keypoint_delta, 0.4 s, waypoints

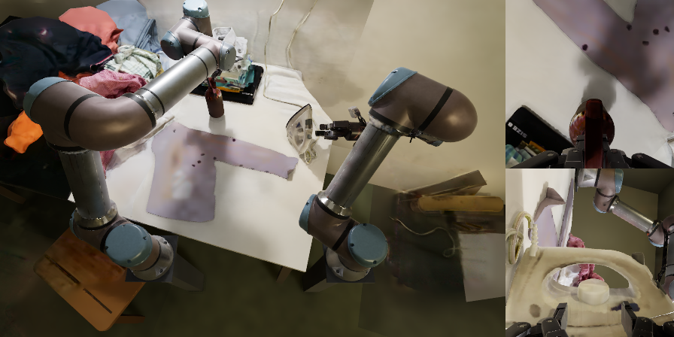R 250 946 669, -100 -8 0, 8 -98 -20, 59. L -181 843 833, 0 100 1, -92 1 -39, 18. Camera 1053, -2 88 47, 100 2 0

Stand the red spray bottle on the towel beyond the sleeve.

R500500500 L499505504515499504483500491
